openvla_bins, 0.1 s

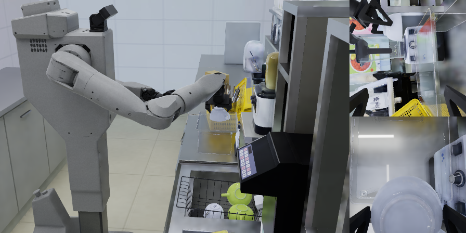R 225 -28 1984, 10 65 76, 99 2 -14, 84. L 22 -64 2164, 83 30 -47, -10 91 41, 89. Base. Head 0 55. Camera 915, 0 -94 -34

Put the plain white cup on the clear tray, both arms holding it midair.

117 135 145 128 126 136 124 126 126 136 129 124 129 254 128 128 128 128 128
